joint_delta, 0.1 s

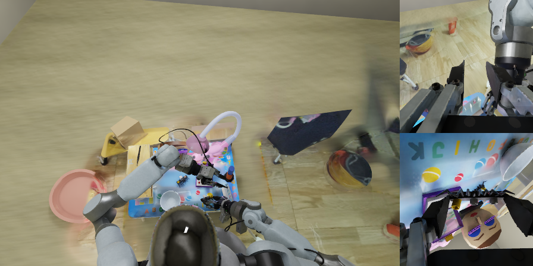R joints -83 32 9 132 -100 27 -17, 293 -70 91, 43 62 -65, -30 78 55, 69. L joints 11 -61 26 -101 -30 21 66, 313 -158 274, -35 -84 -40, -90 42 -9, 27. Camera 42 -32 1288, 47 -2 -88, -7 -100 -1

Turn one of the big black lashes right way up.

R529506446494393500516481 L500500500500500500500501
